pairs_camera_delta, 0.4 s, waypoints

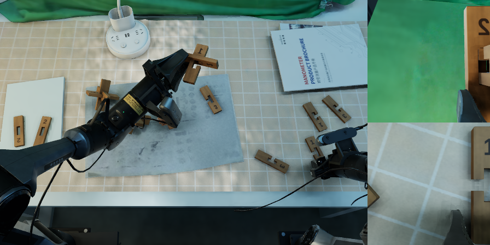R 370 103 861, -12 3 99, 95 -30 13, 44. L -2 -131 689, 71 -70 12, 19 35 92, 25. Camera 855, 0 -38 -92

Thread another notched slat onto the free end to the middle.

R: position x=+0 y=+0 z=+7 rotation rx=+0.1 ry=+0.3 rz=-0.2 grip=+1 | L: grip=-25
